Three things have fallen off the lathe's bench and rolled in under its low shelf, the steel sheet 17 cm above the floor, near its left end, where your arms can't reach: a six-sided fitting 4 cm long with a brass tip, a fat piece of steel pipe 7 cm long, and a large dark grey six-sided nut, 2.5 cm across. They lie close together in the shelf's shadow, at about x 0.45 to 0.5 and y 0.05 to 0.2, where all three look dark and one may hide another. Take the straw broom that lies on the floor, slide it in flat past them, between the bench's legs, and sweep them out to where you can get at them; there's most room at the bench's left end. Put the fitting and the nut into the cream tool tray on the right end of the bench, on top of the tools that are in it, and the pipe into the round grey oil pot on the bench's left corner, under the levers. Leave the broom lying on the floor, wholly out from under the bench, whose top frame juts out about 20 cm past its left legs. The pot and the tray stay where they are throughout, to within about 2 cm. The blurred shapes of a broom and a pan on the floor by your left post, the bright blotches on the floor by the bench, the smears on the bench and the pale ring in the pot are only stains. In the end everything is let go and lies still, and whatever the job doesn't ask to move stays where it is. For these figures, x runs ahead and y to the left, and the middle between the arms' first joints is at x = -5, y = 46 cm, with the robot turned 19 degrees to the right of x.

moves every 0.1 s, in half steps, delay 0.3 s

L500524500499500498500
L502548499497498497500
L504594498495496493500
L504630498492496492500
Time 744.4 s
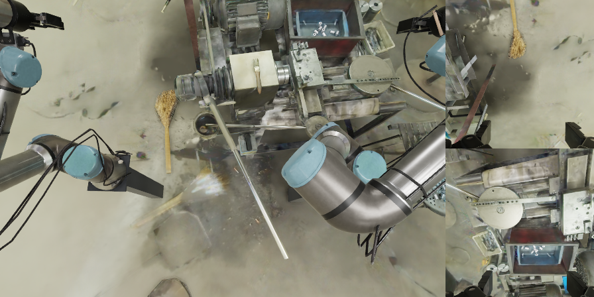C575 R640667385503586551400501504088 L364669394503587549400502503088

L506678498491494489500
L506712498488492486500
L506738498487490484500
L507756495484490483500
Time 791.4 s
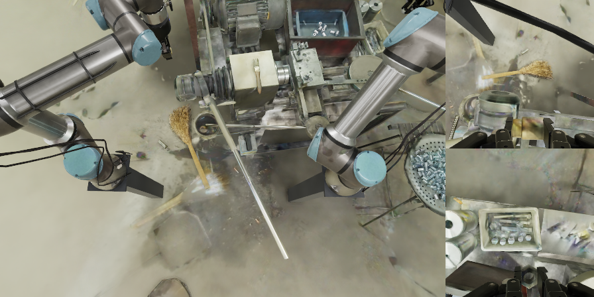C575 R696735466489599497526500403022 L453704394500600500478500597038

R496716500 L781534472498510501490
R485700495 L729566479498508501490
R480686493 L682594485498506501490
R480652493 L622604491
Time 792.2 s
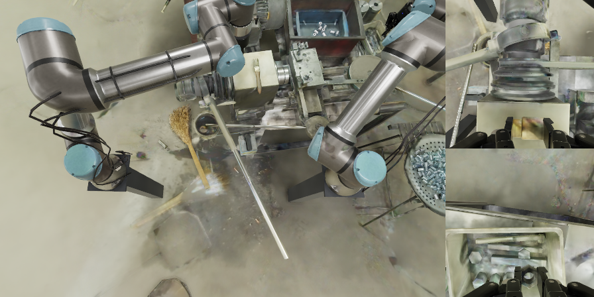C575 R700781469487599496527500404022 L512714389500600500486500599038

R495518498 L504518500
R497512497 L502512499
R497508497 L502510499
R497508499 L502508499
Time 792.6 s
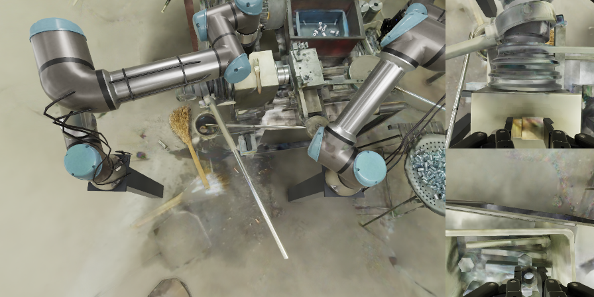C575 R699788469487599496527500404022 L516721389500600500486500599038

R497504499 L500504500
hold
hold
hold
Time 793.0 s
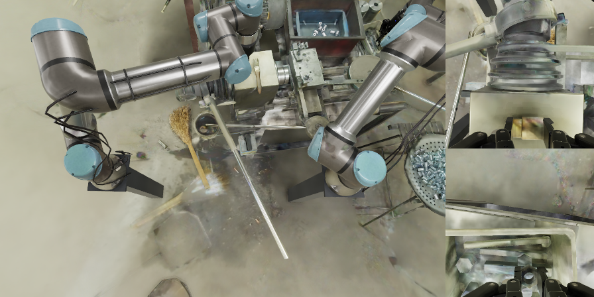C575 R698790469487599496527500404022 L516722389500600500486500599038

hold
R502498499501500502534 L500498500500500500516
R502498499501500502534 L500498500500500500516
R502498499501500502534 L500498500500500500516
R502498499500500500534 L500498500500500500516
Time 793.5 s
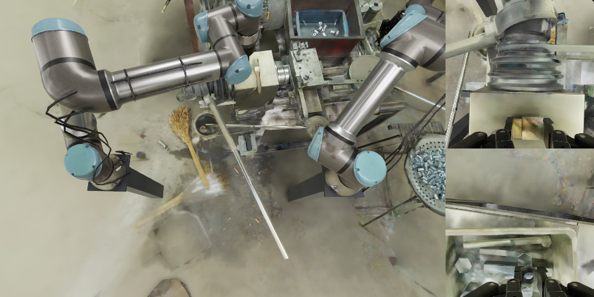C575 R698790469487599496527500404022 L516722389500600500486500599038

R505476502500500500527 L497472499502500499513
R508454503500500500512 L496446500
R515408505 L468414500502496499500
R520370507 L442390502500494500500
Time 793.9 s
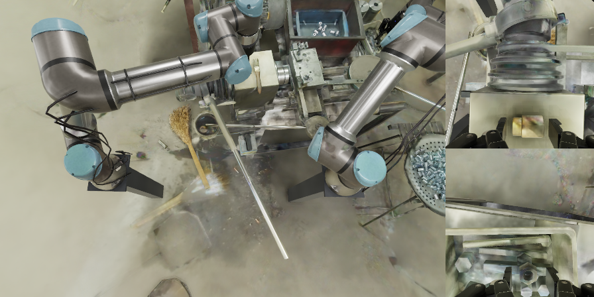C575 R698790469486599496527500404050 L516722389499600500486500599054

R518334506 L381404506500484500500
R517306504 L328422513500474500500
R503290497501500497500 L279448516500466500500
R492282490 L246466519500460500500
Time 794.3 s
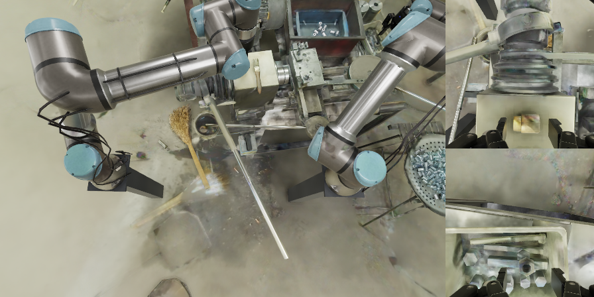C575 R700781469486599496527500404057 L513714389500600500485500599054

R470280480502500495500 L225476521500458500500
R452282472501500493500 L214482521500456500500
R429290464503500492500 L210496521500454500500
R413296456503500492500 L209508519500450500500
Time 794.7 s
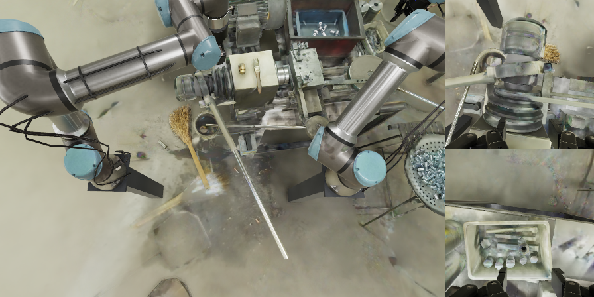C575 R700757469486599496527500404057 L489705391500600500472500596054

R394310447503500492500 L212538515500446500500
R377324438501500493500 L218562513500444500500
R357346432501502493500 L233602509500440500500
R341364425501502493500 L247636505500438500500
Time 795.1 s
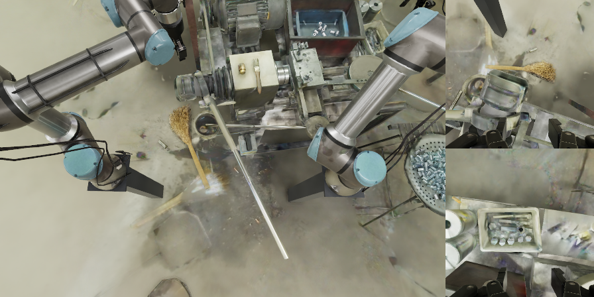C575 R693732465489599497527500404057 L454704394499600500454500589054

R326392420501504493500 L275674500500436500500
R316416416501504493500 L298704497502434499500
R306442414500504496500 L330732492502434499500
R301460411500504496500 L355750489502434499500
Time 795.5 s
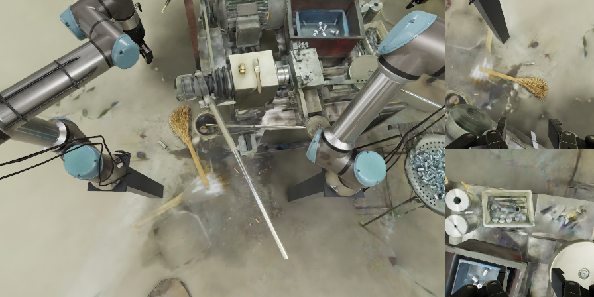C575 R677712457492600498526500404057 L422715396500600500434500575054

R297474411 L375764487500436500500
R297482411500504496500 L390772485500438500500
R294486410500504496500 L400776483500438500500
R294488410501506497500 L408780482500438500500
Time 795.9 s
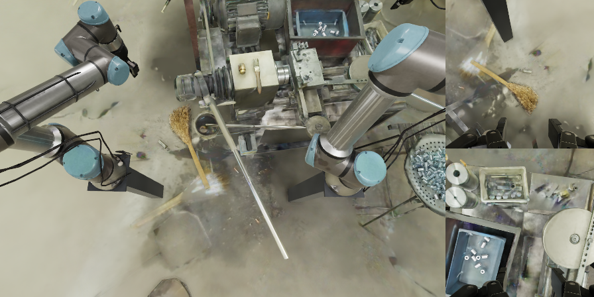C575 R654704447494600498525500403057 L400741396500600500416500554054

R294490410501506497500 L414782481500438500500
R294490410503506497500 L421782481500440500500
R295490412503506497500 L427784480500440500500
R297490411501506497500 L433786480500440500500
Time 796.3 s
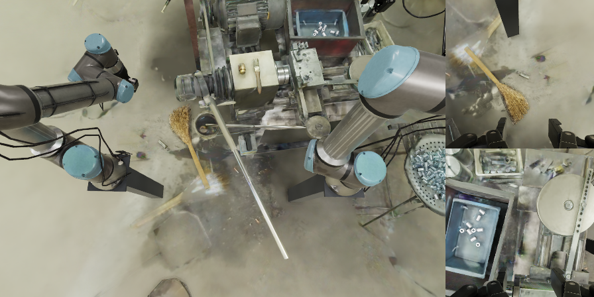C575 R629702437495600498523499403057 L388775395500600500405500531054

R297488411501504497500 L442788481500442500500
R296488409501504497500 L447790481500442500500
R294488410500504496500 L456792483500442500500
R294490410500504496500 L463794485500442500500
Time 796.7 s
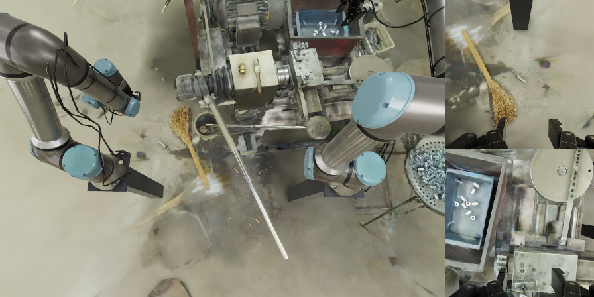C575 R604701426496600499521500402057 L380809394500600500400500506054

R294490410500506496500 L470796486500444500500
R296490409501506497500 L477796486500444500500
R296490409501506497500 L484796487500444500500
R296488409501506497500 L491796489500444500500
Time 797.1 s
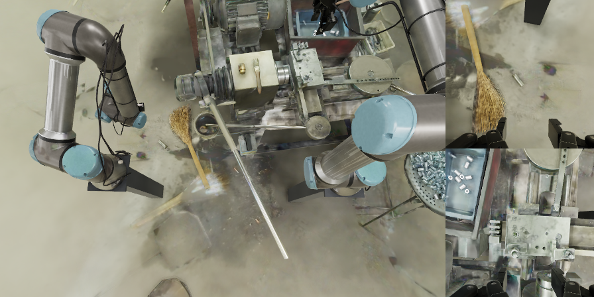C575 R579700416497600499519500402057 L375844393500600500402500482054

R294488410 L500796489500446500500
R294490410501504497500 L505796491500446500500
R307490415 L511794491500448500500
R321490423501504497500 L517792493500448500500
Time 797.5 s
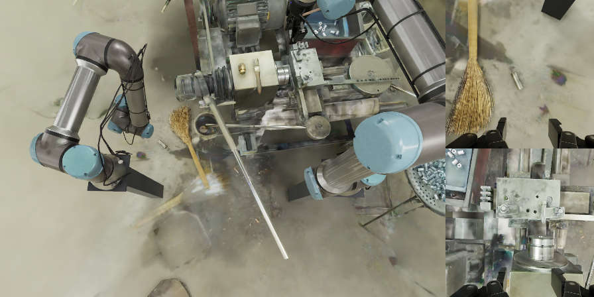C575 R554699405498600499516500401057 L373880393500600500409500459054

R355492437 L516770491500452500500
R384494449 L517746493500456500500
R423496465 L512696493500464500500
R452498479 L510656494500472500500
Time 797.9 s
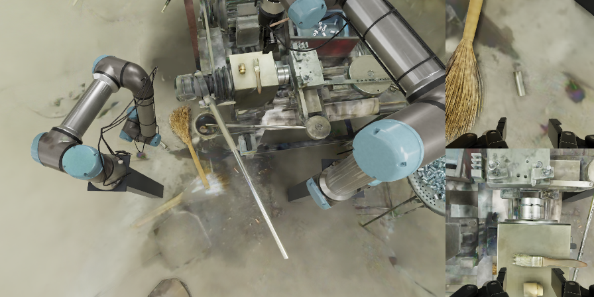C575 R531697395499600499515500401057 L374915392500600500420500440054

R474498489 L506602493500482500500
R487500495 L502562495500490500500
R495500498 L500532496
L499516498
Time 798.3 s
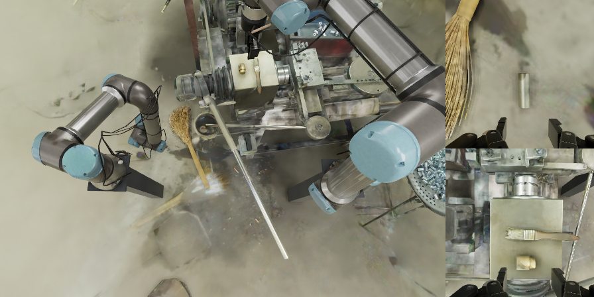C575 R520697390499600500514500401057 L376941392500600500431500428054

L499508498
R503500503 L499504498
R503500503
R503500503
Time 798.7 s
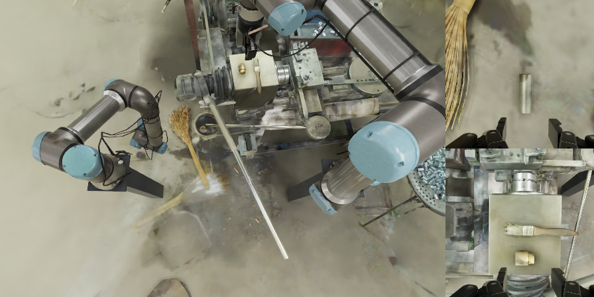C575 R518697389500600500514500401057 L376947392500600500433500426054

R503500503
hold
hold
hold
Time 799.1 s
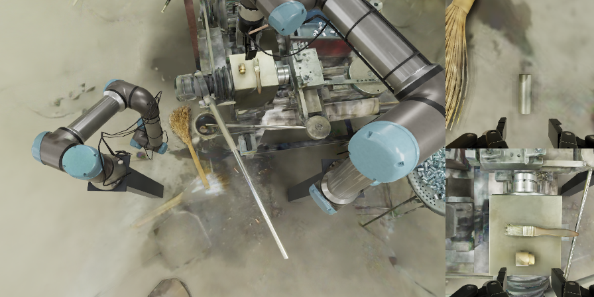C575 R519697390500600500514500401057 L376947392500600500433500426054

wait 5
R495520498 L502520504496500495500
R492542497 L500540504492500490500
R488578496500498500500 L497576503484502483500
R484608498 L495604498478502479500
R484624498499496498500 L497618497479502481500
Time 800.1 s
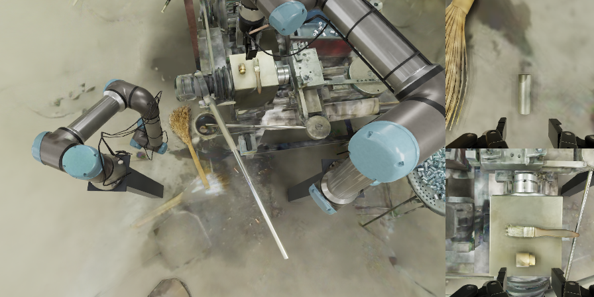C575 R519697390500600500514500401057 L376947392501600500433500426054

R487630499 L500624494482502482500
R491616499 L503610492488502488500
R496602500 L504594490492500490500
R497572499 L502564490496500495500
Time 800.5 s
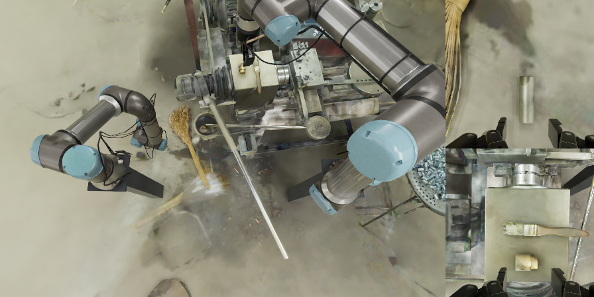C575 R517708389500600500515500401057 L376958392508599493432500426054

R498546501 L501540491
R500526500 L500522494
R500514500 L500512494
R500508500 L500508494
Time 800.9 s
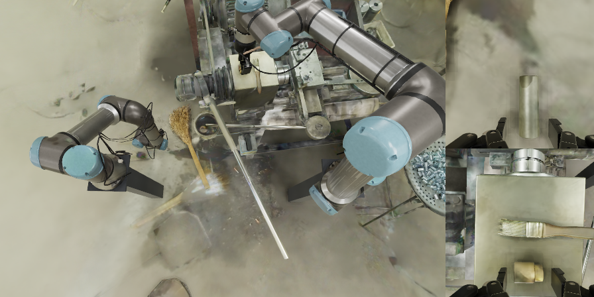C575 R516720389500600500516500401057 L377970392512599489432500427054

R501506502 L500504496
R501504502 L498502496
hold
hold
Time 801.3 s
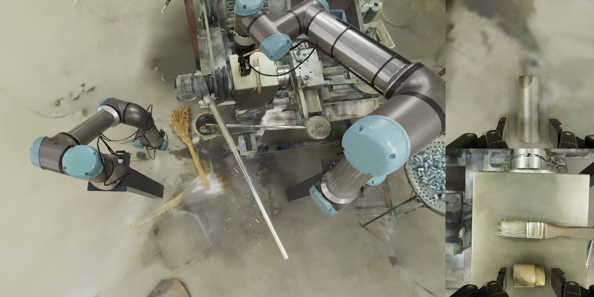C575 R516722389500600500516500401057 L377972392513599488432500427054

hold
hold
hold
hold
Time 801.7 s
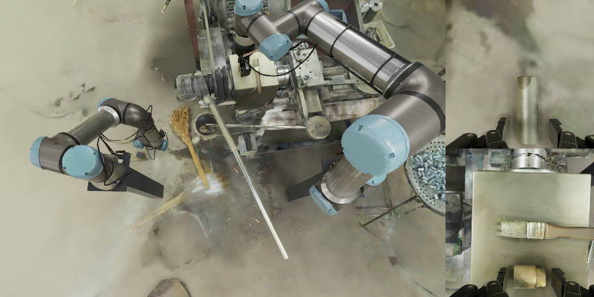C575 R516723389500600500516500401057 L377972391513599488432500427054

L502498504
L502498506
L502498504
hold
hold
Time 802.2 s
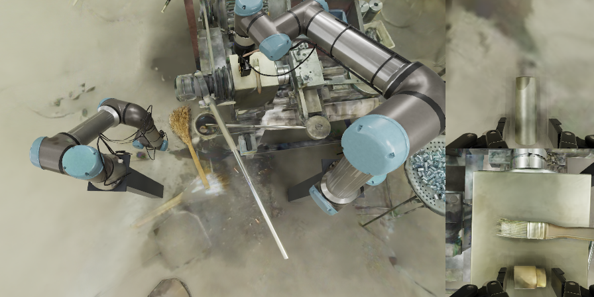C575 R516723389500600500516500401057 L377972391513598488432500427054

hold
hold
R499500498501500502460 L500502500500500500460
R499500498501500502460 L500502500500500500460
R500500500501500502460 L500502500500500500460
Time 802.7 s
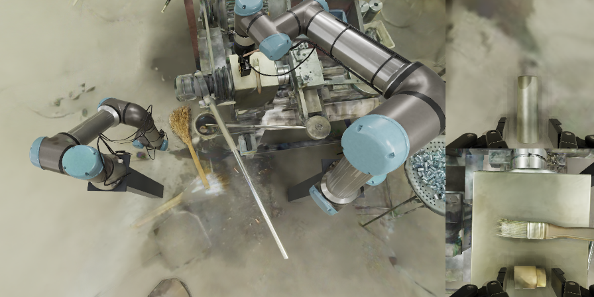C575 R516723389500600500516500401057 L377972391513599488432500427054

hold
R500502500500500500460 L498502496498500501462
R500502500500500500463 L498502496498500501474
R500502500499500498463 L498502494498500501474
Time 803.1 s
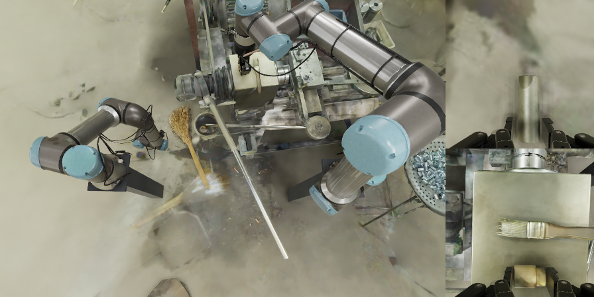C575 R516722389500600500516500401041 L377972392513599489432500427032

R500502500499500498463 L498500496500500500474
L498500496
L498500496
L498500496
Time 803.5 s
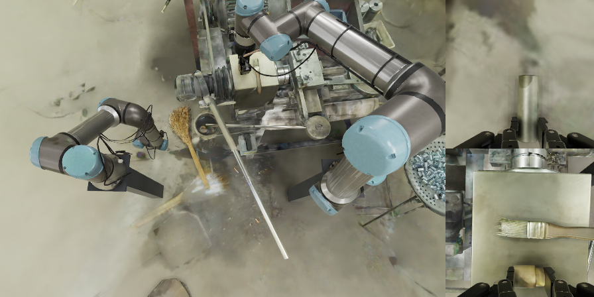C575 R516722389499600500516500401038 L377972392513599488432500427026

L498500496
R507478501 L498476494
R512454504 L498452494
R538414514 L496404500
R562380524 L494360507502504499490
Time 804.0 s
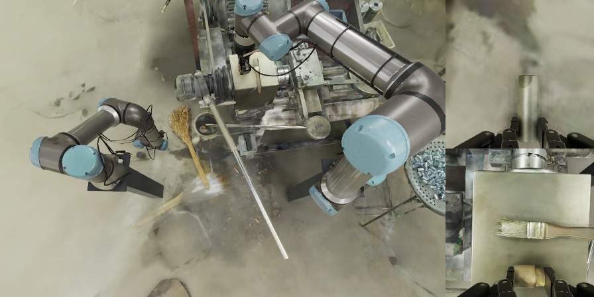C575 R516722389500600500516500401038 L377972392513599489432500427026

R614378546501498502490 L487318510504510498490
R656388563 L481288512506516500490
R696420581502496504490 L476268516509524501490
R721450590 L473256518511530500490
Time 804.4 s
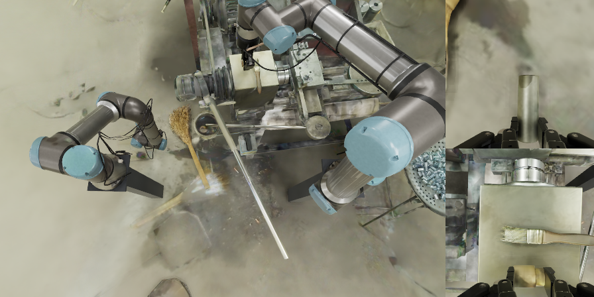C575 R520714391500600499516499401038 L376962390512599488432500427026

R737474597500496504490 L470250521512534502490
R746490597 L468248522512536502490
R749498600500496504490 L468246522513538501490
R751500599 L467246520513538501490
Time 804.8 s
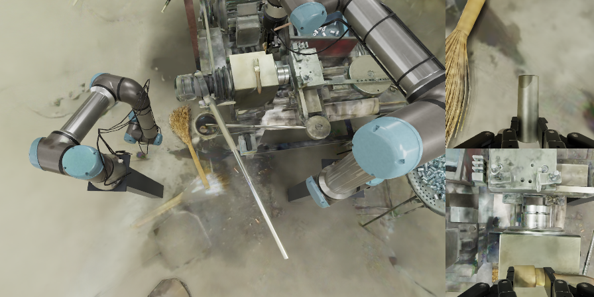C575 R541704400499600500517500401038 L373936392511599490426502433026

R752502601500496504490 L465246521513538501490
R752502601 L465248521513538501490
R752502601500496504490 L469248519513540501490
R753502603 L471248519513540501490
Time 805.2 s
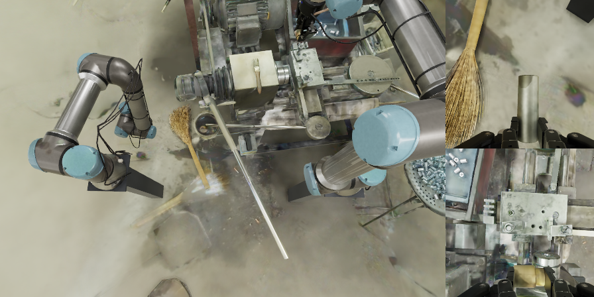C575 R571703413498600499519500402038 L370906394510599493416504446026

R753504603500496504490 L484248513514542498490
R753504603 L497248508514544498490
R753504603499496503490 L520250501516550498490
R753504605 L541252494516554496490
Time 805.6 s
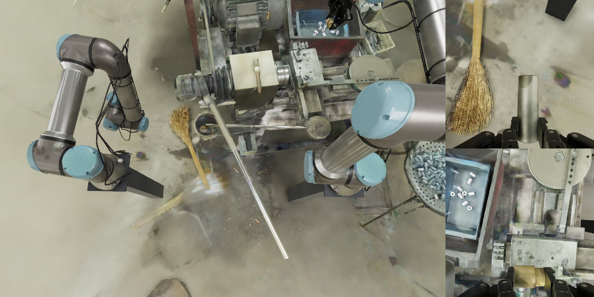C575 R601704425496600499520500402038 L366876397509600497408507461026

R753506605499496503490 L567260485517558495490
R753508605 L589268479517562493490
R749526609500496504490 L613280470518564492490
R741542612500496506490 L632292463518568491490
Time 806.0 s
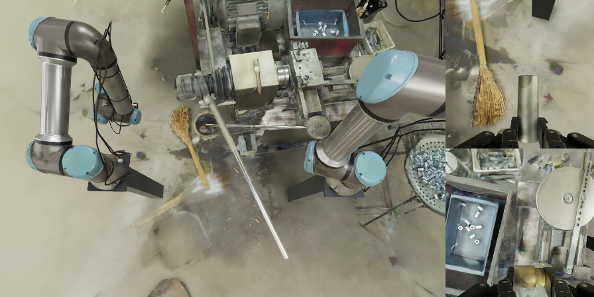C575 R632704438495600498521499402038 L367845397509600501402509480026

R727576618499496507490 L648302456518570491490
R711606623499494507490 L659310451517570489490
R686640624499496507490 L668322441519574488490
R663668627499496509490 L675332432520574490490
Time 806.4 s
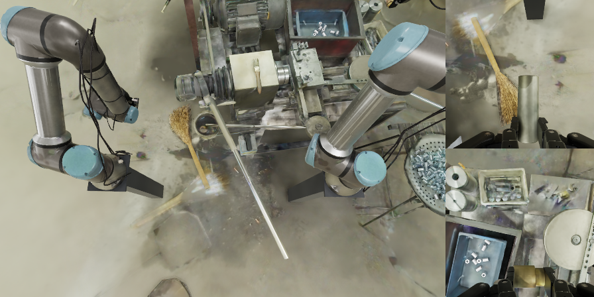C575 R661707451494600498523499403038 L380818394513599506401513507026

R639692622499496509490 L682350416521578489490
R623708618499496509490 L687364403522580491490
R593728598499496507490 L691386386525582492490
R567744578499498507490 L692404373527584491490
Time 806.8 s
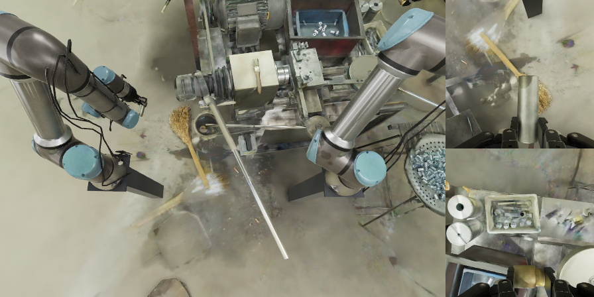C575 R685722467491600497525499403038 L400796388520598508409515538026

R533752549 L691424360527584493490
R507754527 L689440350529584492490
R492730512 L675454354527578493490
R481708501 L663462361526572494490
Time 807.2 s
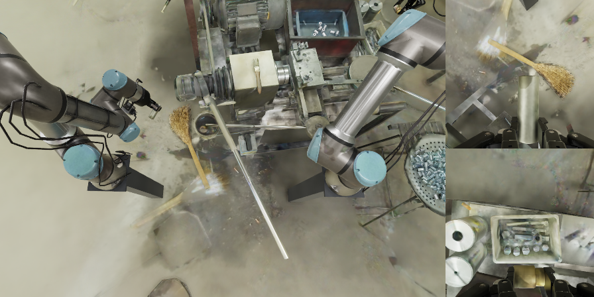C575 R697748479487599496526500404038 L423782375526596510427513568026

R480664498 L633472387522558495490
R481628497 L607478408517546495490
R486586497 L570484439512530497490
R490552498 L543490463507518497490
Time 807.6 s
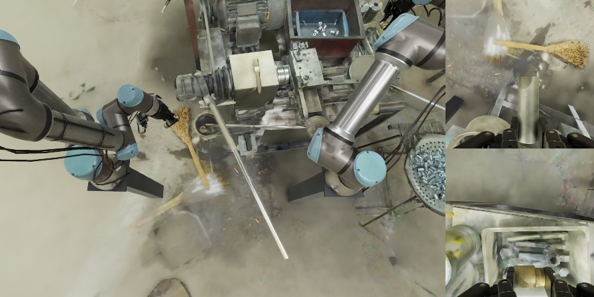C575 R697777481486599496526500404038 L444776358532594511454505589026

R495530498 L524492479504510498490
R497516499 L513494490
R498508501 L509496496
R498504501 L506496498
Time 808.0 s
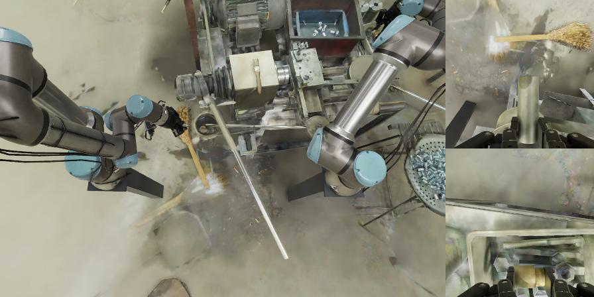C575 R695788481486599496526500404038 L454774350535593511468500595026

L504498500
hold
hold
hold
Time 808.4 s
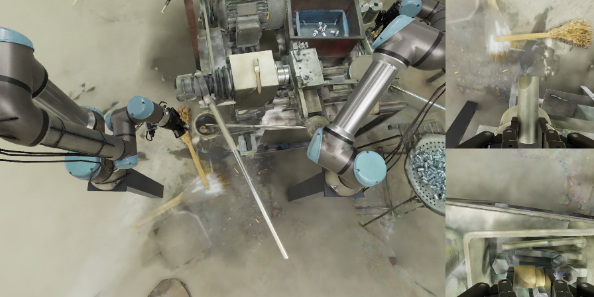C575 R695790481486599496526500404038 L455774349535593511469500595026

hold
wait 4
R500500500500500500515 L509492505502490490490
R500500500500500500515 L518486512506482482490
R500498500500500500515 L528480521511476474490
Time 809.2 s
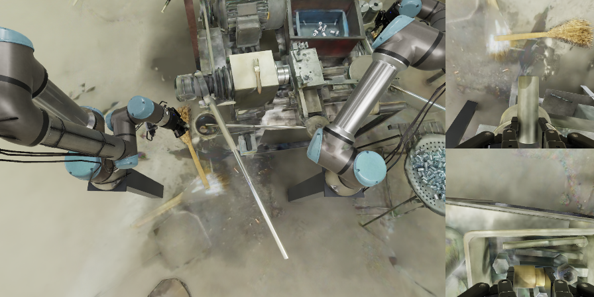C575 R695790481486599496526500404038 L455774349535593511470500595026

R500498500500500500515 L537476526514472466490
R504474500500500500513 L543474532517470463490
R507448501 L547474535520470459490
R512406502 L551476535521472457490
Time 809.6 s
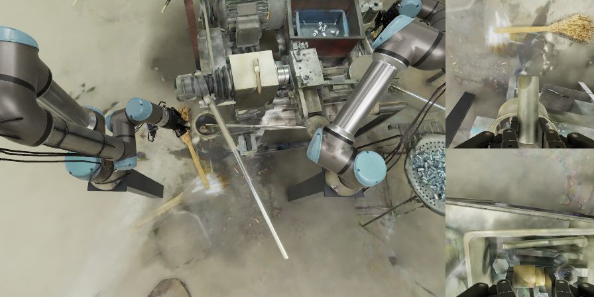C575 R695790481486599496526500404046 L457772350540590516464500593026

R517372504 L554478536523476456490
R515348500501500502500 L556482535525482455490
R513334499500502504500 L557486537527486454490
R509326496499504507500 L555496534527498454490
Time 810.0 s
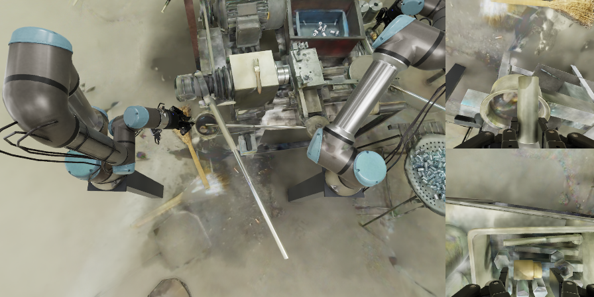C575 R695785481486599496526499404053 L463770354552581528453499588026

R504324494499504509500 L553506530525506455490
R498324490498506512500 L547522524521520461490
R495326487497506514500 L540534518518530465490
R492348486498506512500 L530546509513540473490
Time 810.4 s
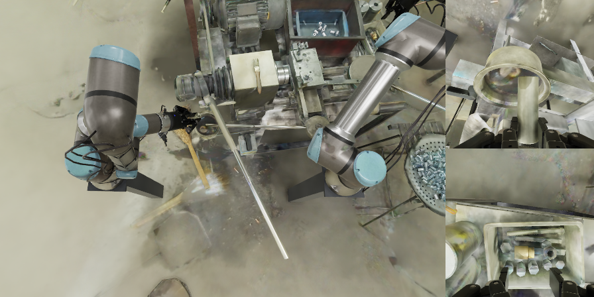C575 R697767481484599495526499403053 L471768359564566539448500585026

R492370486498506512500 L525554503509546481490
R494408490499504507500 L520562496504550494490
R497440493 L520568490500550504490
R498464496 L518566486496542517490
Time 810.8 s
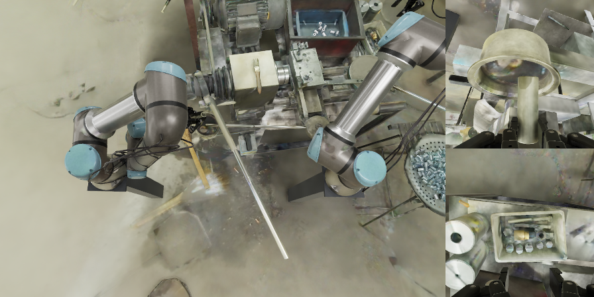C575 R696747480479598494524500403053 L476772361577553536458501591026

R502480499 L517564484495532524490
R502488499 L514544486496520521490
R503492501 L510528492497512514490
R503496501 L507514495498506510490
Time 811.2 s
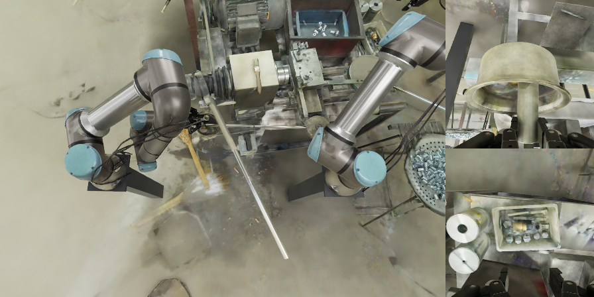C575 R695739479476597494522499403053 L478780360582554520476500597026

L503506497
hold
hold
hold
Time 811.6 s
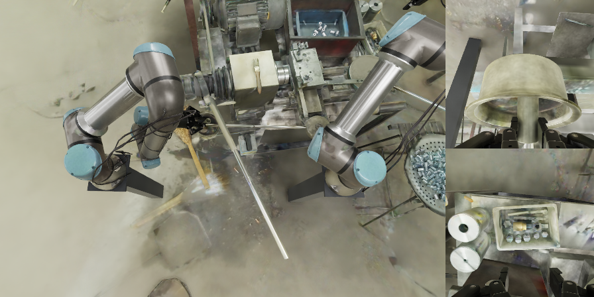C575 R696737479476597494522500402053 L480784359579560514483500599026

hold
hold
hold
hold
